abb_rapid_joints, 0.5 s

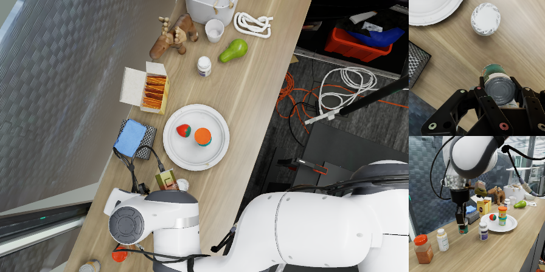R joints 11 26 10 -104 -8 131 -20, 619 213 98, 3 -1 -100, -70 72 -3, 44. Camera 502 80 1040, 6 -12 -99, -93 -38 -1
MoveAbsJ [10.6,26.0,9.8,-103.7,-8.2,131.3,-20.1], vmax, fine, tool0;
g_MoveTo 43.9;

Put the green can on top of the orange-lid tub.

MoveAbsJ [4.2,17.9,9.7,-105.7,-4.1,124.1,-30.0], vmax, fine, tool0;
g_MoveTo 3.7;
